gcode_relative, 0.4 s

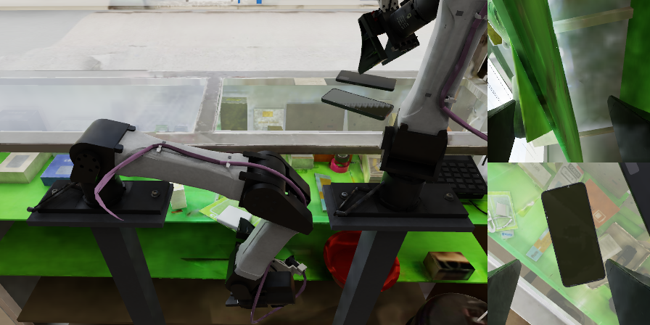R 335 -281 365, 52 46 -72, 64 -77 -3, 87. L 154 19 -28, 99 -10 -12, -10 15 -98, 87. Camera -415 -5 661, 78 3 -62, 3 -100 -1

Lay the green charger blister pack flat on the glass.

T1 G91 G1 X0.0 Y0.0 Z0.0 A0.0 B0.0 C0.0 S87.0
T2 G91 G1 X4.8 Y9.0 Z34.3 A-0.8 B-2.0 C-3.1 S87.0
